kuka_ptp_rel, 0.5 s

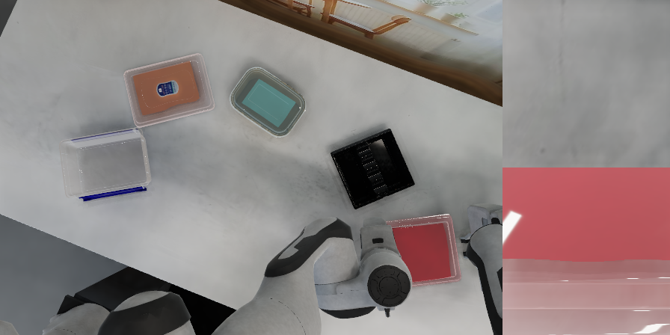R joints -44 48 16 -97 -7 130 -103, 545 -521 18, -13 21 -97, 86 51 0, 22. L joints -47 50 -5 -97 4 161 -128, 436 -335 18, 12 -21 -97, 87 50 0, 24. Camera 438 -14 973, 8 4 -100, 40 -92 0

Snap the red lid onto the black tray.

R: PTP_REL {A1 0.02, A2 -0.05, A3 0.00, A4 -0.08, A5 0.03, A6 0.01, A7 0.00}
R: GRIP(23.0)
L: PTP_REL {A1 -0.02, A2 0.05, A3 0.02, A4 0.10, A5 -0.04, A6 -0.04, A7 0.04}
L: GRIP(24.3)
